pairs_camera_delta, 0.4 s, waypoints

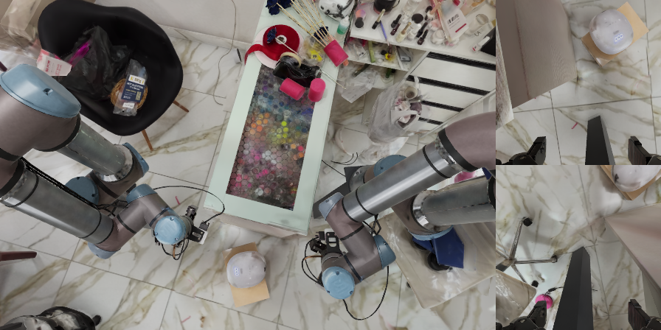R 294 293 1025, 22 -2 98, -88 -44 19, 88. L -222 225 1078, -4 16 99, -39 91 -16, 88. Camera 1858, -1 -27 -96

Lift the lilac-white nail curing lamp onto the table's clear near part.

R: position x=-9 y=+124 z=+113 rotation rx=+1.9 ry=-9.3 rz=+14.1 | L: position x=+17 y=+124 z=+94 rotation rx=-2.7 ry=+7.0 rz=-9.1
